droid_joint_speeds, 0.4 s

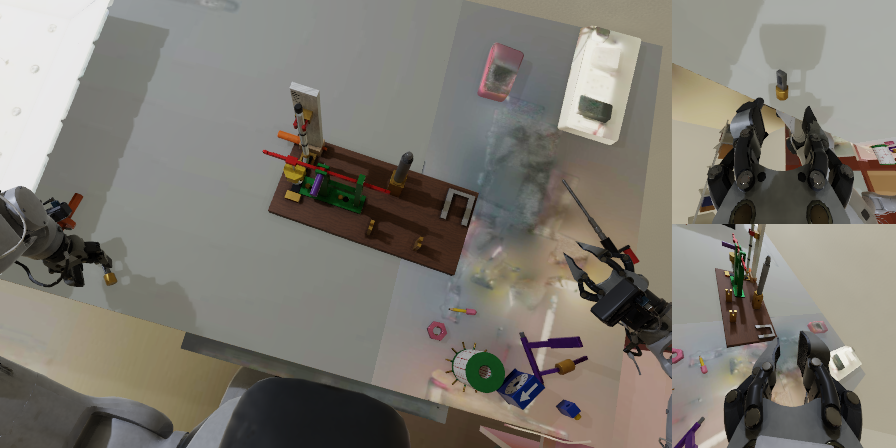R joints 55 1 -49 -90 -52 -51 -29, 462 -356 270, 55 81 -22, 79 -41 45, 24. L joints -72 -44 126 -96 -73 2 -52, 218 528 71, -18 -18 -97, 67 -75 1, 50. Camera 242 4 1031, 21 6 -98, 26 -97 0

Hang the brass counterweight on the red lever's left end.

[0.00, 0.00, 0.00, 0.00, 0.00, 0.00, 0.00, 0.79, 0.11, 0.08, -0.04, -0.03, 0.02, 0.01, 0.14, 0.67]
